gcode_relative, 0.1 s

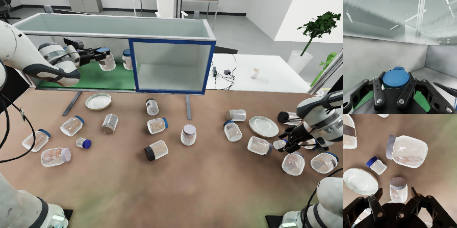R 367 -561 112, 16 29 -94, -91 41 -3, 88. L 754 415 417, 80 -60 -7, -59 -80 5, 73. Camera -144 34 822, 71 -1 -71, 2 -100 3

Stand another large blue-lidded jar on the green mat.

T2 G91 G1 X8.0 Y-0.5 Z-1.2 A0.6 B0.1 C0.4 S61.7
